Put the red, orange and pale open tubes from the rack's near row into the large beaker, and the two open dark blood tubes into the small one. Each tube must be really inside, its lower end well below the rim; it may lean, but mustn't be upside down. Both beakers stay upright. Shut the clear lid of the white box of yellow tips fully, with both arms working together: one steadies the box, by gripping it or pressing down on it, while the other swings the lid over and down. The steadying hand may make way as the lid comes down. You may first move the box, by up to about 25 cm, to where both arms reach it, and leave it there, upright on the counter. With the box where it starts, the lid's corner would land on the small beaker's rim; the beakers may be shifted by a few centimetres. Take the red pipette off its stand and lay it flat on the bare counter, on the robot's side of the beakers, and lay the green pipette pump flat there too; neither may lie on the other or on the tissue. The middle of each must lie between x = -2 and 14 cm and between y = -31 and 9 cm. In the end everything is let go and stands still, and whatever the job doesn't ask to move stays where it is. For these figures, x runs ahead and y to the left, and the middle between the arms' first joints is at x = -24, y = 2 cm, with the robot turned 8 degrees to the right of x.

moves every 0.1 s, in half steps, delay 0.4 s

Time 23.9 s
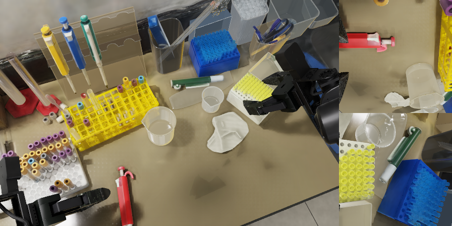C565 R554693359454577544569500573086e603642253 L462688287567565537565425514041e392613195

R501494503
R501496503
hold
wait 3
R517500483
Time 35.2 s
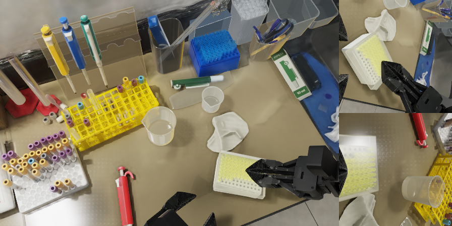C565 R546691302426562526532498595000e615627205 L517671279557558558571500430047e403628211

R492454516503500499521 L491474495
R491460514503498499509 L495476496
R493468514504498501523 L497478497
R493472512504500501522 L499480497
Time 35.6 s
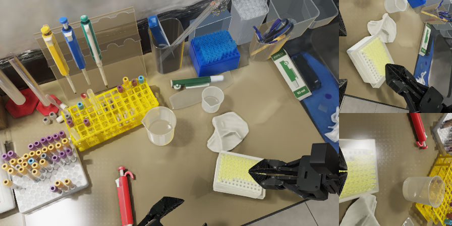C565 R547687301428564525533501594010e615625204 L512666274557557558571500430059e397622206

R496476511502500501517 L498480499
R495478509503500499507 L500482500
R497482509 L502482501
R497482509 L502482501
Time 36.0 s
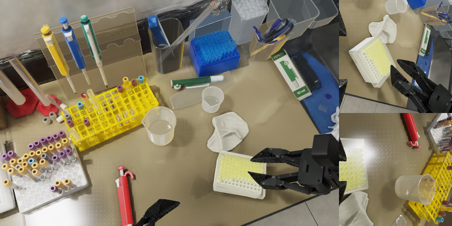C565 R546682303428564525533501595034e616625205 L510664273557557558571500430060e396620204

R498482510 L500482500
R497482509 L500482500
R497486508 L504484501
R498490506 L505484504e497492509
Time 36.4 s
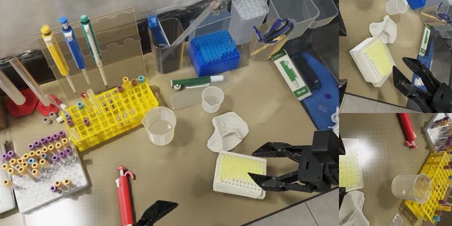C565 R545679303428565525533501594046e616626206 L509663272557557558571500430060e395618203

R499492504 L505486504e497492509
R499492504 L503488503
R499496502 L501488503
L501490503
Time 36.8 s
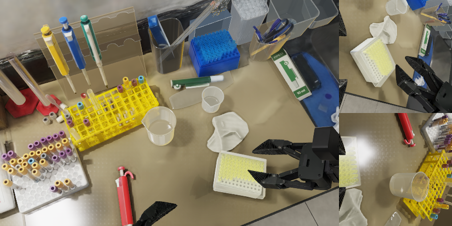C565 R545677304428565525533500594046e617626207 L509663272558557558571500430060e394618202

L501494503
hold
hold
hold
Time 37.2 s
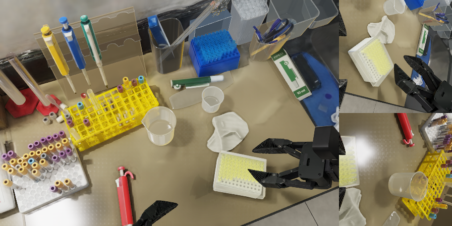C565 R545677304428565525533500594046e617626207 L509661272558557559571500430060e394617203

hold
R491502520499496496500
R481506540500494489500
R470506557502490484500
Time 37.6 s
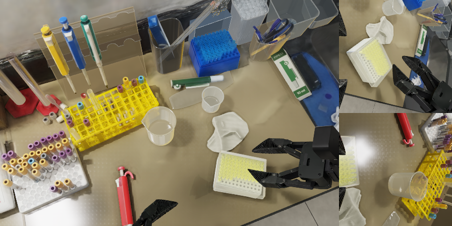C565 R544677305428564525533500594046e617626208 L509661272558556559571500430060e394617203

R467506562502488484500
R467504567502488482500
R469506567502488482500
R466504569502488482500
R468504569502490482500
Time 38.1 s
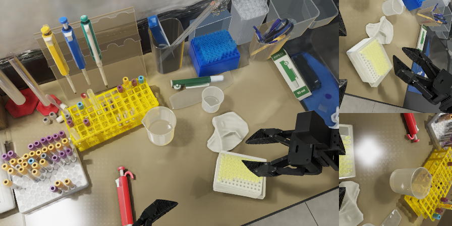C565 R541678312432570522529498596046e620629221 L509661272558556559571500430060e394616203

R468502571502490482500
R468502571502488482500
R468502571502488482500
R468502571502490482500
